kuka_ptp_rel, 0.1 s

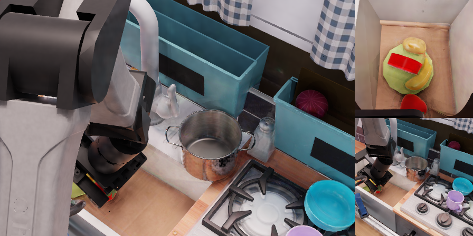R joints 27 134 60 -3 -27 -61, 305 203 -76, -2 50 -87, 100 2 -1, 60. Camera -1 -172 673, 51 39 -77, 60 -80 0

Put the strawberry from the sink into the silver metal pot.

PTP_REL {A1 -0.01, A2 0.10, A3 0.14, A4 -0.06, A5 -0.05, A6 0.01}
GRIP(53.4)
